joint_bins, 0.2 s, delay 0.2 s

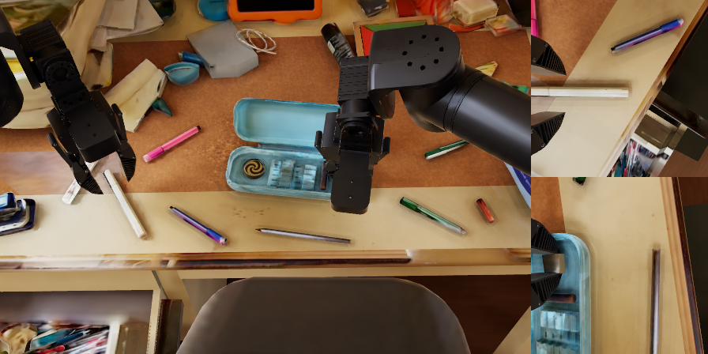R joints -80 -22 87 -67 30 -35 74, 539 -74 22, 17 -2 -98, 14 99 0, 19. L joints -82 36 -84 -41 -2 -55 -88, 516 288 56, -15 -9 -98, -51 86 0, 40. Camera -8 7 860, 54 5 -84, 1 -100 -5

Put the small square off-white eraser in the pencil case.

127 127 127 127 126 127 130 92 128 128 128 128 128 128 128 105
